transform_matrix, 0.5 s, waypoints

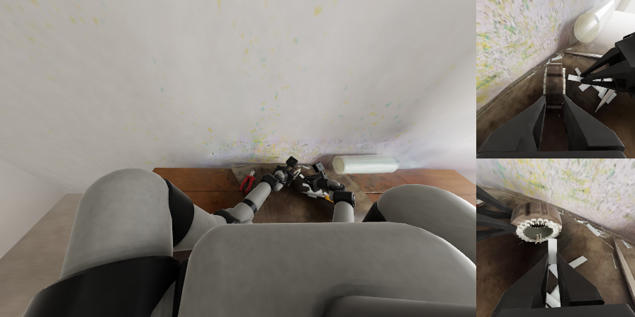R 502 -321 50, 71 38 -60, 46 -89 -2, 13. L 525 -230 73, 51 -69 -50, -80 -60 1, 27. Base. Camera 64 60 681, 69 0 -72, -1 -100 -1
right matrix: 0.542 0.455 0.707 0.502 0.259 -0.890 0.375 -0.321 0.800 -0.020 -0.600 0.050; gripper: 0.013
left matrix: 0.304 -0.803 0.513 0.525 -0.402 -0.597 -0.695 -0.230 0.864 0.005 -0.504 0.073; gripper: 0.027
base: 0.000 0.000 0.000

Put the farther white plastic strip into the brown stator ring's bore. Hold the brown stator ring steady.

right matrix: 0.485 0.590 0.645 0.491 0.340 -0.807 0.483 -0.311 0.806 -0.015 -0.592 0.044; gripper: 0.008
left matrix: 0.306 -0.803 0.512 0.525 -0.402 -0.596 -0.695 -0.230 0.863 0.007 -0.505 0.072; gripper: 0.022
